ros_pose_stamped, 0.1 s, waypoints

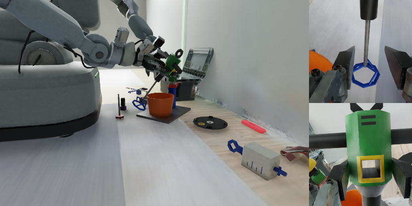R 332 -140 260, 93 24 -26, 12 -91 -40, 50. L 286 -56 210, -17 -84 -51, -84 -15 52, 37. Camera 107 -903 331, 21 94 -27, 98 -22 0
right_pose: {position: {x: 0.3323, y: -0.1400, z: 0.2597}, orientation: {x: -0.792, y: 0.071, z: -0.571, w: 0.204}}
right_gripper: {position: 0.0500}
left_pose: {position: {x: 0.2858, y: -0.0556, z: 0.2099}, orientation: {x: 0.738, y: -0.460, z: 0.173, w: 0.462}}
left_gripper: {position: 0.0370}

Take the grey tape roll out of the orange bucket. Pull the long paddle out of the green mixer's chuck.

right_pose: {position: {x: 0.3319, y: -0.1398, z: 0.2595}, orientation: {x: -0.792, y: 0.070, z: -0.571, w: 0.205}}
right_gripper: {position: 0.0087}
left_pose: {position: {x: 0.2876, y: -0.0558, z: 0.2104}, orientation: {x: 0.739, y: -0.460, z: 0.174, w: 0.461}}
left_gripper: {position: 0.0378}
